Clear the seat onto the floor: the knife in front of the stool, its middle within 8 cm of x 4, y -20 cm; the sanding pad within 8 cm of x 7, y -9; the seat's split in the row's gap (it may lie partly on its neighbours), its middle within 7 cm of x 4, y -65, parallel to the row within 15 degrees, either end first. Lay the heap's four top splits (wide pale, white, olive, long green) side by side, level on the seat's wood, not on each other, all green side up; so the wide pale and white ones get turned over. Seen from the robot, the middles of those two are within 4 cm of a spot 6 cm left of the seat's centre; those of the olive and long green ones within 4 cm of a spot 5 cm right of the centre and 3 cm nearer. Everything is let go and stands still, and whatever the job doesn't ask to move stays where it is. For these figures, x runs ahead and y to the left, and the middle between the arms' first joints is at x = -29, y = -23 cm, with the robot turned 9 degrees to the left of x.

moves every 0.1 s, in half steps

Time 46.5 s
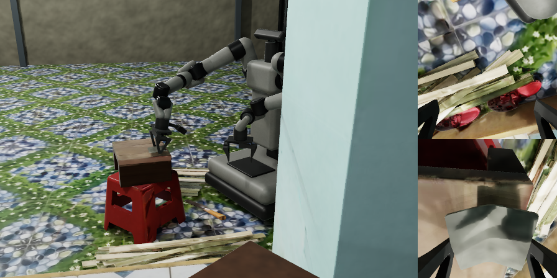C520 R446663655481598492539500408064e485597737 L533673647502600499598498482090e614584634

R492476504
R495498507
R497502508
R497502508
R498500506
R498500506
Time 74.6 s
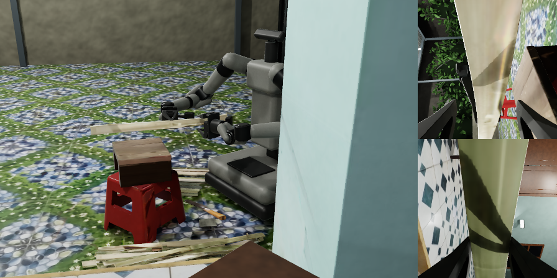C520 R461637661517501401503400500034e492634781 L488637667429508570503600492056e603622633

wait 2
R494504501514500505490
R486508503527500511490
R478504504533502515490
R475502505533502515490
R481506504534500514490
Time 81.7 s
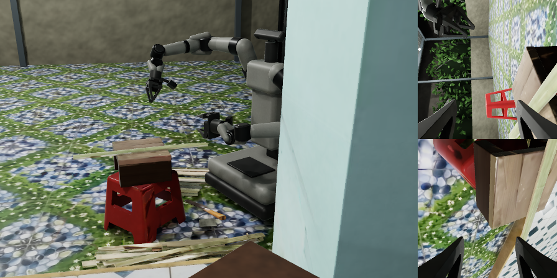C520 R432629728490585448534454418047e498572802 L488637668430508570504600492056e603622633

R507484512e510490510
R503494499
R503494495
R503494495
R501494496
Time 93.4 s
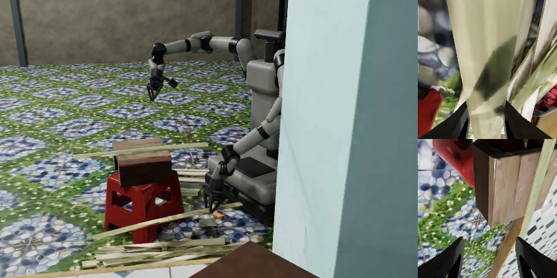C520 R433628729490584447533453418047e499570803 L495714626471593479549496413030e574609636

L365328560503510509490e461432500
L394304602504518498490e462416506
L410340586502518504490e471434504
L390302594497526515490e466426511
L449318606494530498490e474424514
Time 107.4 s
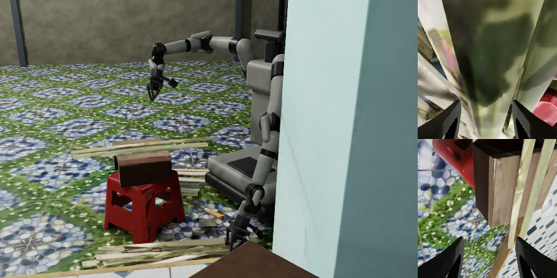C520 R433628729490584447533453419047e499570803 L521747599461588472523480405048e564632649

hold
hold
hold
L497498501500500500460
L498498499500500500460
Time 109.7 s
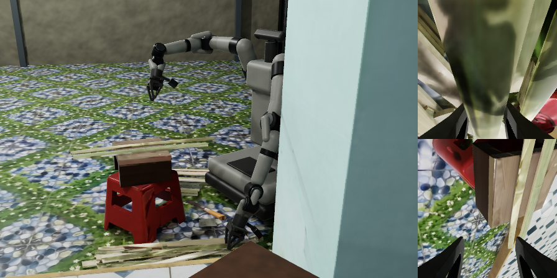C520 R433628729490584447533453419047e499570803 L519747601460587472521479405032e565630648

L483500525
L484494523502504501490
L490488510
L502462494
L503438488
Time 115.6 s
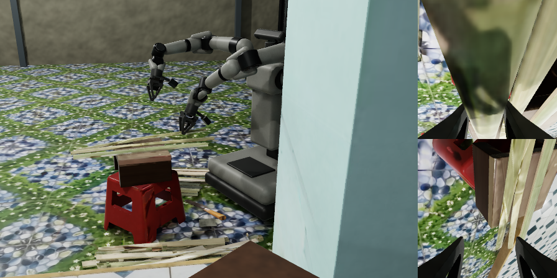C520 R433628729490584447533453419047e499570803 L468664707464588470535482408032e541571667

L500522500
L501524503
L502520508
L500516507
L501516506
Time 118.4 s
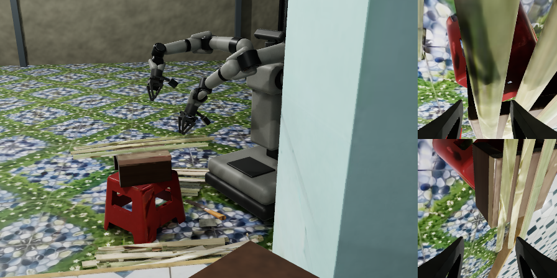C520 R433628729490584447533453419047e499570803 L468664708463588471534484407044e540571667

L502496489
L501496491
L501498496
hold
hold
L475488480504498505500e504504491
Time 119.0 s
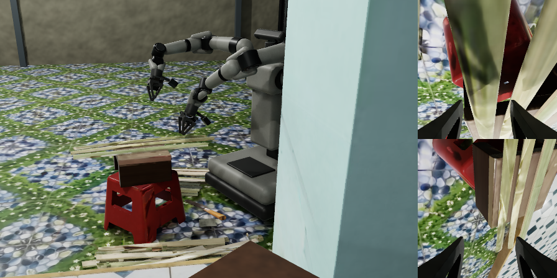C520 R433628729490584447533453419047e499570803 L468664707464588470535483408044e541572665

L416466421511496515500e514520461
L363446324516488526500e530540428
L371456206512474528500e548554409
L446494284507480512500e535538439
L506528272503478499500e538540444
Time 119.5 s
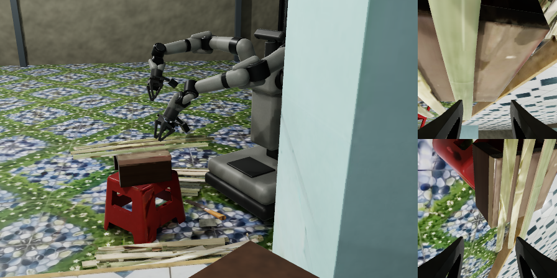C520 R433628729490584447533453419047e499570803 L446655660454584471548496412044e549579652

L532536287505486496500e537544450
L540528278501478498500e538534456
L544528368499484494500e524516475
L509516494
L482498536505508503500
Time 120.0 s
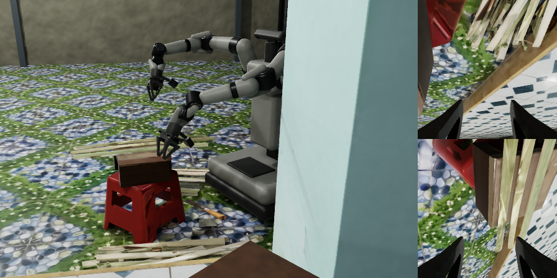C520 R433628729490584447533453419047e499570803 L453660628460585467557495418044e554585645

L488494518
L493496507
L494496505
L496496502
L497498501
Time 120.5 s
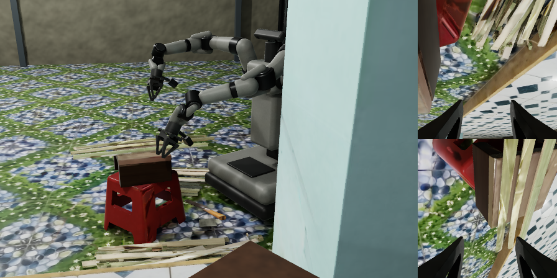C520 R433628729490584447533453419047e499570803 L452660630459585468556496417044e554585645

hold
hold
L507524483500498500500e498512499
L531590444502492497500e500542493
L576678392503484492500e506584487
L641766368503482485500e516622487
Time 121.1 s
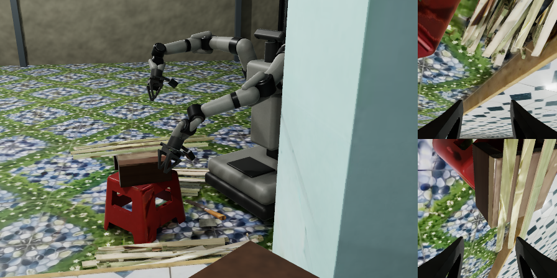C520 R433628729490584447533453419047e499570803 L458679617460586468560498420044e554594644

L615694421503490485500e515586493
L644698441501496481500e521590497
L665704446500506486500e524600507
L641664463500502486500e520580506
L685676488504504473500e530582509
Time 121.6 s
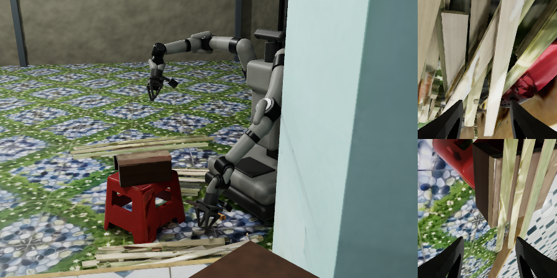C520 R433628729490584447533453419047e499570803 L497727602474591468560489421044e560617644

L646632503504512483500e524570514
L624604503502510487500e519556515
L581562509502504487500e514530507
L514514505
L485490497
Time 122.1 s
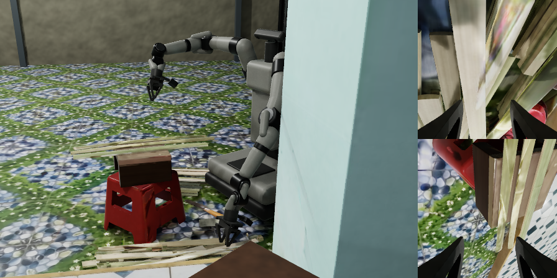C520 R433628729490584447533453419047e499570803 L516743602479593470556486418044e563626646

L494496501
hold
L503504499
L503502499
L504502501
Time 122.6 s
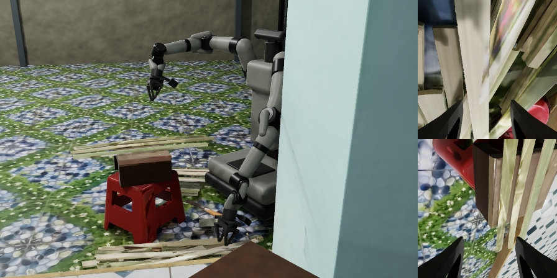C520 R433628729490584447533453419047e499570803 L515742602479593470556486418044e563625646

hold
hold
hold
hold
L499508504
L493514510
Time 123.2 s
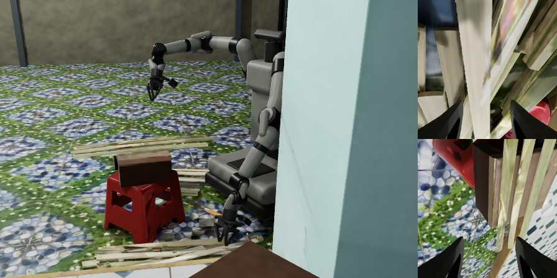C520 R433628729490584447533453419047e499570803 L515743602479593470555486418044e562626647

L495520511
L490520510
L492518509
L494516508
L492514512
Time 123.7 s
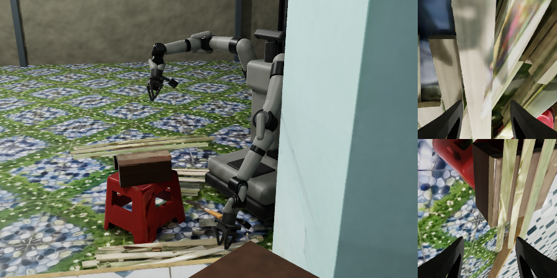C520 R433628729490584447533453419047e499570803 L514747602479593469555485418044e558630651

L493514510
L499514509
L500516510
L502510508
L506504502
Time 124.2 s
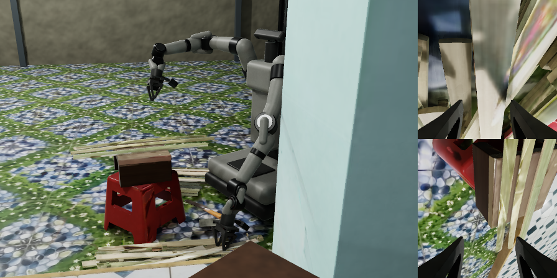C520 R433628729490584447533453419047e499570803 L513750604478593470555486417044e559633651

L504500498
L502500497
L502498497
L506500499
hold
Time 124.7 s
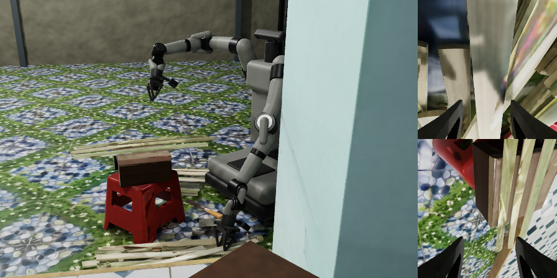C520 R433628729490584447533453419047e499570803 L514750604479593470555486417044e559633651

L497498498
L497498498
hold
hold
hold
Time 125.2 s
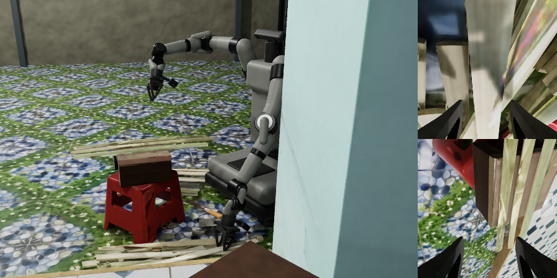C520 R433628729490584447533453419047e499570803 L514750603478593470556486418044e559633651

L500500500500500500460
L500500500500500500460
L502500501500500500471
L500500500500500500476
L497500501500500500476
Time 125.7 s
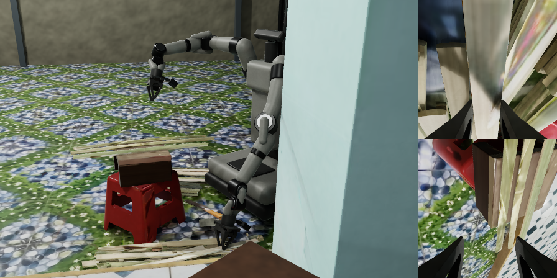C520 R433628729490584447533453419047e499570803 L514750603479593470555486418025e559633651

L498500499499500502476
L498500506500498500490
L494498508
L492496509500496500490
L487496508
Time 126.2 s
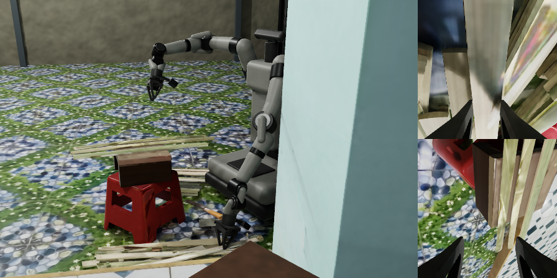C520 R433628729490584447533453419047e499570803 L514750605480594471556487419025e557632652

L488496504
L491496499
L495496494
L493496495
L495496497
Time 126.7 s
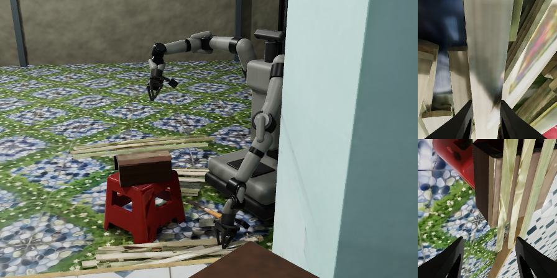C520 R433628729490584447533453419047e499570803 L514750606480594471557487419025e557632652

L494496498
L494498498e506500495
L497498498e508500496
hold
L508502498
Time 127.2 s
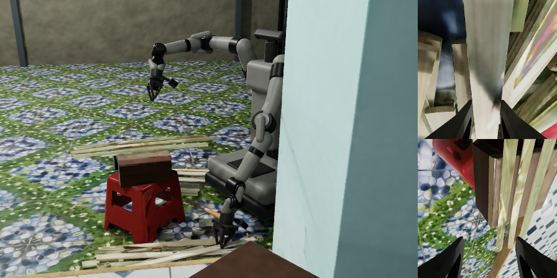C520 R433628729490584447533453419047e499570803 L512749606479593470556487419025e557632652

L506502499
L503500499
hold
hold
hold
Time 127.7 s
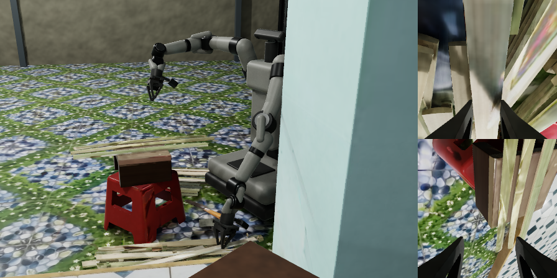C520 R433628729490584447533453419047e499570803 L513749605480593470557486419025e557632652

hold
L493500510500494500490
L486498520499490502490
L483490518499494502490
L481482506
L485446497
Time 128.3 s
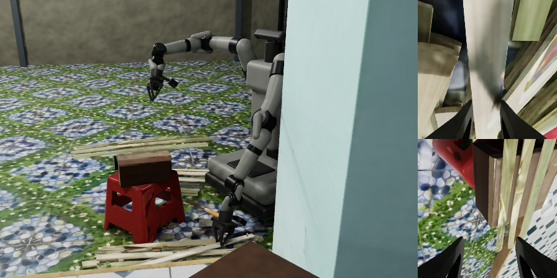C520 R433628729490584447533453419047e499570803 L512748610481594471560487421025e557629652

L496420492
L499436480
L492466473495498504490
L498494489
hold
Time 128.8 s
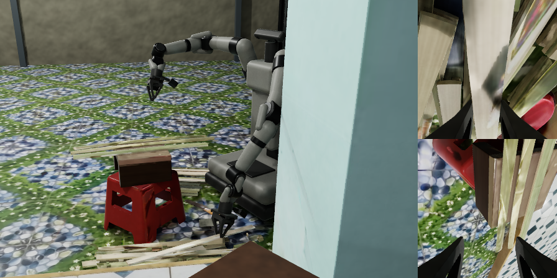C520 R433628729490584447533453419047e498572802 L512739608481593470560486421025e562619644

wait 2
R505508479495496497500e492510494
R516530419480490491500e469536479
R541558341460484480500e443576459
R572580285445480470500e430618440
R604576259431480460500e436652427
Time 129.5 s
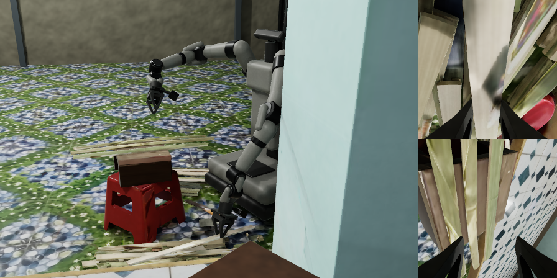C520 R441637697507564424532426441047e489587794 L512739608481593469560486421025e562619644

R614550270421486456500e455670423
R605516303420496455500e483672425
R585492347427504458500e506656434
R557480396442510465500e518622449
R528484444463508477500e519576469
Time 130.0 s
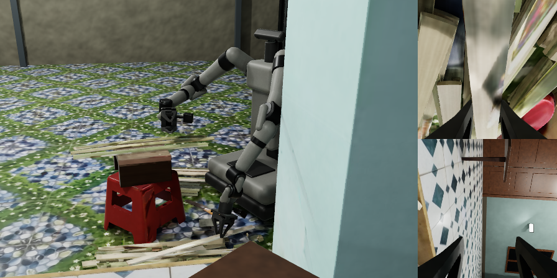C520 R461639657518506402502400495047e486621779 L512739608481593469560486421025e562620644

R509490480485504490500e509532487
R497494498
R494496501
hold
R496500502
R494500501
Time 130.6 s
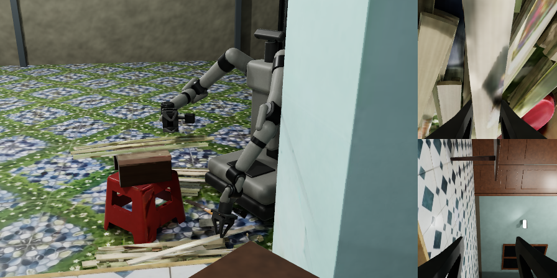C520 R462638655517501401500400499047e487625777 L512739608481593469560486421025e563620644

R496500502
hold
hold
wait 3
L499498509506500502490e505498496
L489484531523500506490e516488484
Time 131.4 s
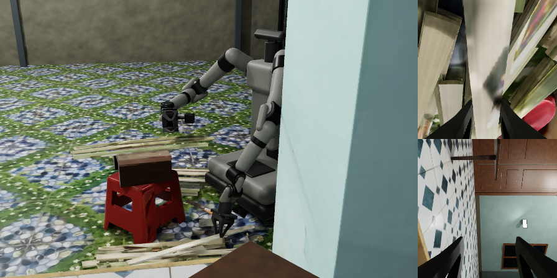C520 R461638655517501401500400499047e487625777 L511738610480594472561490422025e564619643

L476454554544500513490e532474471
L457412563557506522490e546460461
L440364556561510532490e555450458
L436328536554514537490e559446460
L451318522544518535490e557446466
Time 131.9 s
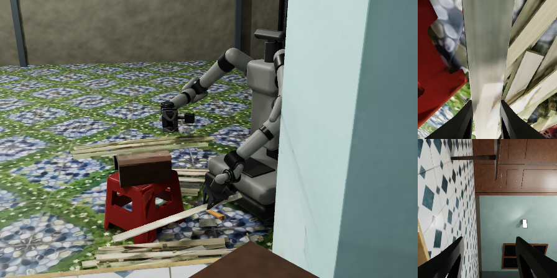C520 R461638655517501401500400499047e487625777 L497709623456588519552542426025e574610635

L472342512531518529490e549454475
L492398509518512517490e532470485
L503460507507508505490e513488495
L507496512504504498490
L505504513
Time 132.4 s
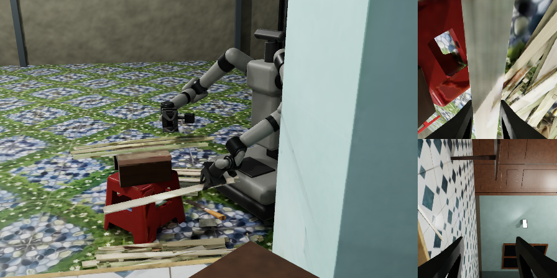C520 R461638655517501401500400499047e487625777 L494691623449580530543555428025e581604632

L502500511
L499500512
L500500510
L502500508
L501500506
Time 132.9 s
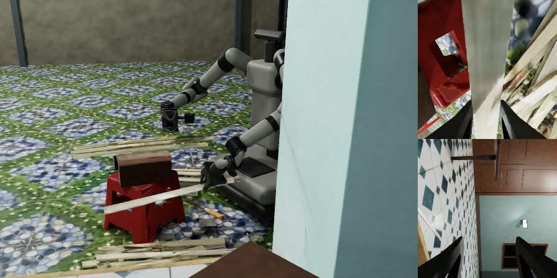C520 R461638655517501401500400499047e487625777 L494691624449580531543555428025e581604632

L501500506
hold
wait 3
L493496510506500502490e497506501
L479482534517500504490e497514501
L458460566532500510490e497526501
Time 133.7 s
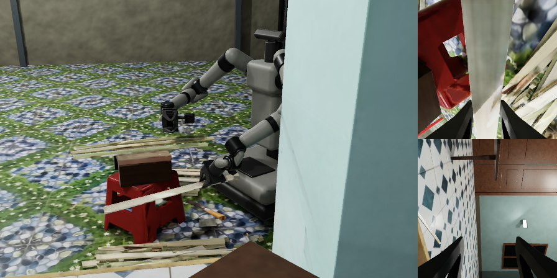C520 R461638655517501401500400499047e487625777 L492688628448577538542561433025e581606632

L442432596546502514490e497538501
L441408607555504516490e499548504
L456390600558508518490e504552505
L472376587556512521490e504556508
L490370568551516525490e508554510
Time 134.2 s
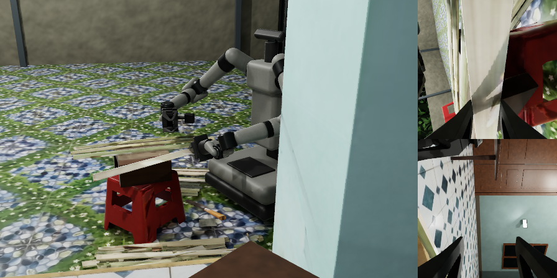C520 R461638655517501401500400499047e487625777 L481659651442540571524592468025e582617633

L507376551544518528490e508552510
L519394532534516525490e509544511
L524422519524512519490e510536510
L518454510514508512490e507522507
L507486505505502503490e502510504
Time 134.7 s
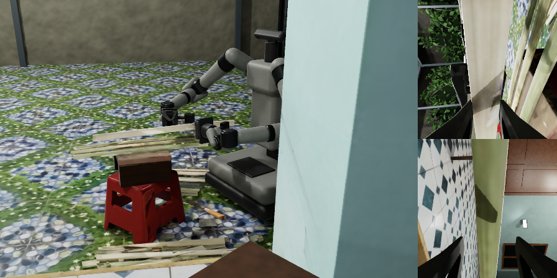C520 R461638655517501401500400499047e487625777 L485638657446512583505599489025e583625635

hold
hold
L498498496
L498498496
hold
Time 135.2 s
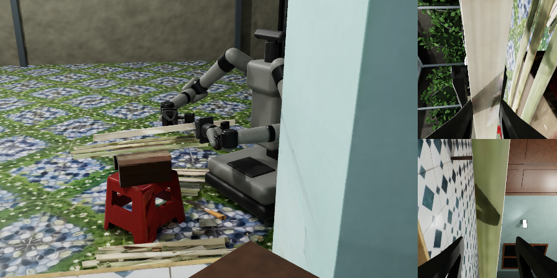C520 R461638655517501401500400499047e487625777 L485638658446512583505599489025e584626635

hold
hold
hold
R503500492498500499511
R506500485498500499511
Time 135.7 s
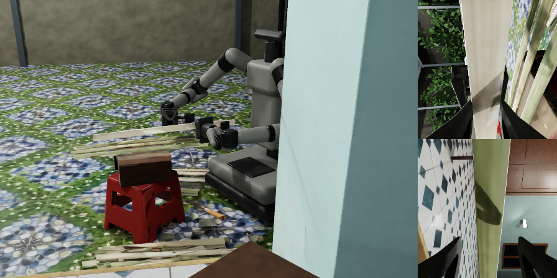C520 R461638655517501401500400499054e487625777 L485638658446512583505599489025e584626635

R508500481498500499507
R510500482e508528488
R509502487501498498500e511530491
R513502487
R520502485
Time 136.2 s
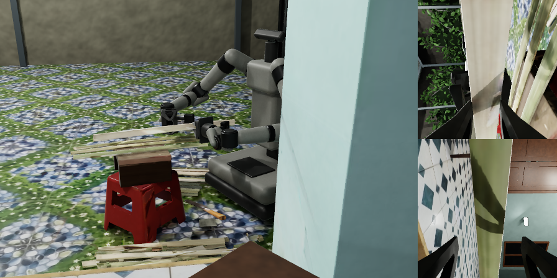C520 R461638652515501401499400499057e488629775 L485638658446512583505599489025e584626635

R516500484
R512502489
R512502493
R508504496e507512497
R508502496e507512497
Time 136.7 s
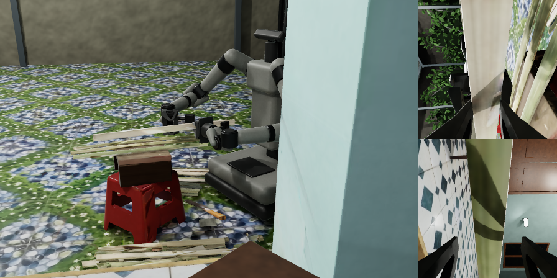C520 R462638651516501401498400499057e488630774 L485638658446512583505599489025e584626635

R509502497
R512500496
R507498497
R504500498
hold
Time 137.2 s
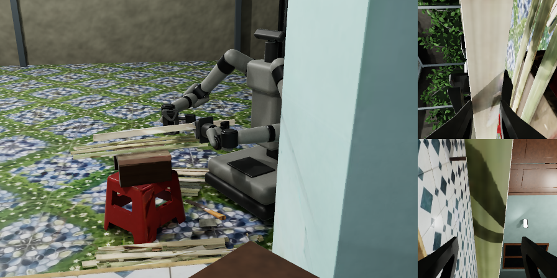C520 R463637651517501401499400499057e489631774 L485638658446512583505599489025e584626635

hold
hold
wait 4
R500500500501500498460
R500500500501500498460
R500500500500500500460
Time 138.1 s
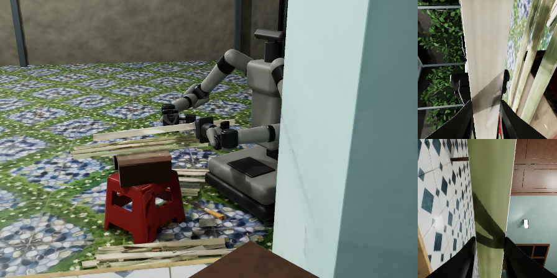C520 R463638650517501401498400499025e489631774 L485638658446512583505599489025e584626635

R499498502500502500476
R499500502500500500476
R500500500500500500476
hold
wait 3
L505500493500500500532
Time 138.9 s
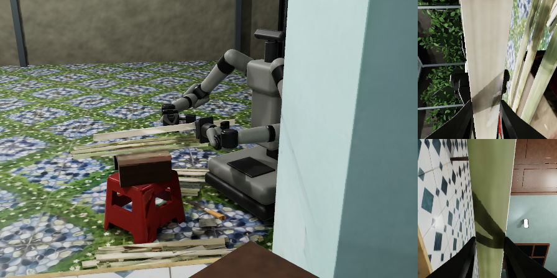C520 R463638650517501401498400499025e489631774 L485638658446512583505599489026e584626635

L509498487500500500532
L510498482500500500529
L512502486500502500509
L509502487
L508502488
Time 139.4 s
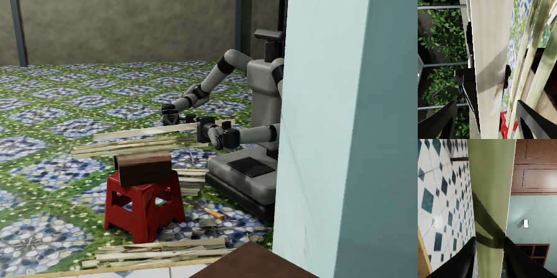C520 R463638651517501401498400499025e489631774 L486636655446511583504599489056e584625634

L508504491
L510504490
L507504493
L506504495
L505506496
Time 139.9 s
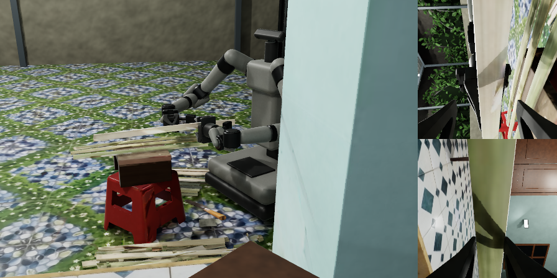C520 R463638650517501401498400499025e489631774 L487636654446511583504599489056e584625634

L504506498
L504504498
L504504498
L503504499
L501504498
hold
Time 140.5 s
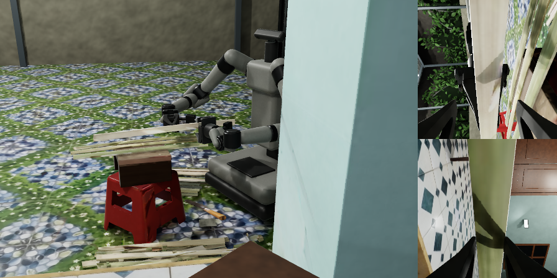C520 R463638650517501401498400499025e489631774 L487637653446512583504599489056e584625634

hold
hold
hold
R493502500514500505490
R486506500528500512490
R477504501534500518490
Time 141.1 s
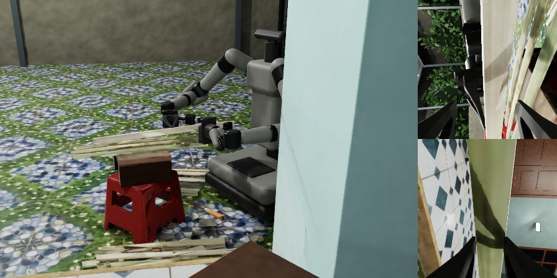C520 R462640651517514403503401486025e487627774 L487637653446512583504599489056e584625634

R476498500532500517490
R478504500533500515490
R479512503533500515490
R476514503535502516490
R477512501535500516490
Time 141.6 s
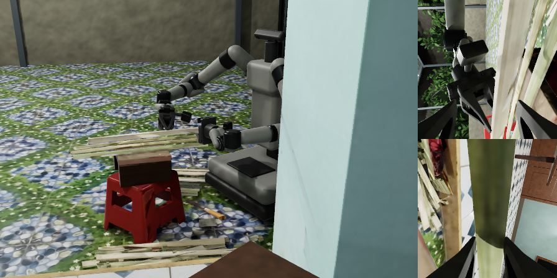C520 R457643651513545411516411457025e483617772 L487637653446512583504599489056e584625634

R478510500533500515490
R478510500530500516490
R488510497531498514490
R486512495533498515490
R483510496533498515490
